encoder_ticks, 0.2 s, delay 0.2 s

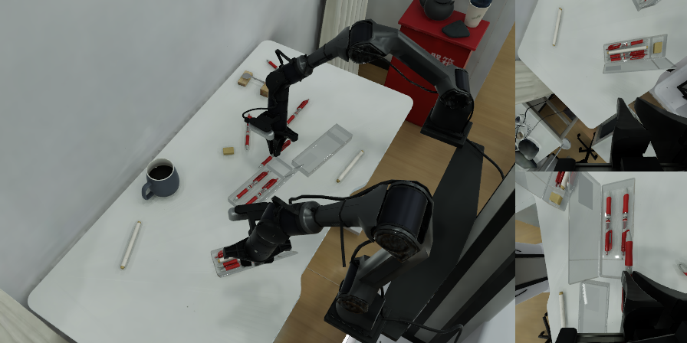R joints 20 148 -100 30 51 -76, 390 -61 63, -17 36 -92, 95 -18 -25, 10. L joints 9 76 -30 2 31 52, 234 338 218, 25 3 -97, -70 -68 -21, 23. Camera -26 742 1232, 30 -50 -82, -86 -51 0
2277,3733,914,2394,2633,1179,10,2149,2909,1705,2067,2405,2641,23

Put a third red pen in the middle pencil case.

2348,3824,703,2369,2723,1337,0,2149,2909,1705,2067,2405,2641,24
